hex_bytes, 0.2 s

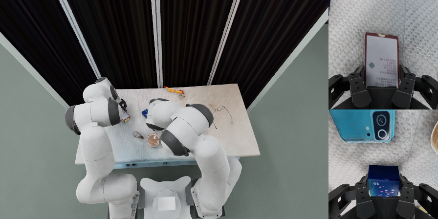R -67 1143 544, -33 87 38, -75 0 -66, 46. L -341 1148 641, 22 95 -22, -72 0 -69, 58. Camera 1168, -1 86 51, 100 1 0

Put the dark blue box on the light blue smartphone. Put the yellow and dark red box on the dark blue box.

7EE8087CE800800800A478188037B980080080082F
